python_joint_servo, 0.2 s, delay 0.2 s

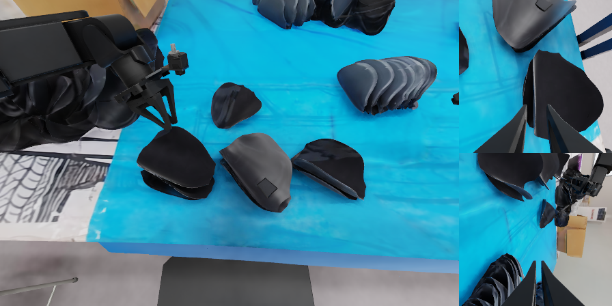R joints -79 81 101 -83 25 -12 -70, 490 -397 181, 17 88 -45, 13 43 89, 6. L joints 74 -42 -91 80 101 -66 -72, 484 150 120, -43 -43 -79, -90 25 35, 22. Torso joints 100. Base. Camera 217 25 451, 50 0 -86, 0 -100 0
right.servo_j([-1.376, 1.422, 1.756, -1.444, 0.434, -0.205, -1.220])
right.gripper.move(0.006)
left.servo_j([1.297, -0.728, -1.586, 1.404, 1.762, -1.147, -1.249])
left.gripper.move(0.022)
torso.move(0.100)
base.move(0.000, 0.000, 0.000)

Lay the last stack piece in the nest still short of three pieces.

right.servo_j([-1.376, 1.422, 1.756, -1.444, 0.434, -0.201, -1.220])
left.servo_j([1.364, -0.734, -1.637, 1.463, 1.696, -0.935, -1.171])
left.gripper.move(0.047)
